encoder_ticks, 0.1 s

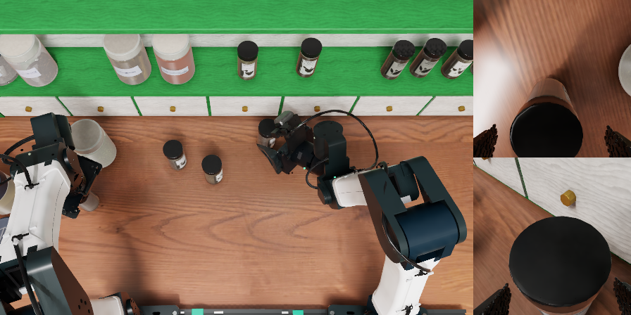R joints 18 115 41 45 -28 -10, 407 -47 53, 61 66 -45, 73 -68 -1, 71. L joints 17 88 56 -48 -11 -52, 264 372 94, 10 25 -96, 94 -35 1, 72. Camera 31 32 906, 36 0 -93, 0 -100 0
2257,3354,2512,2562,1734,1931,71,2238,3046,2680,1506,1917,1460,72

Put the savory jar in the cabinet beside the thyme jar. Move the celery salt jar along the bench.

2265,3374,2531,2566,1747,1938,72,2241,3075,2669,1524,1917,1464,72
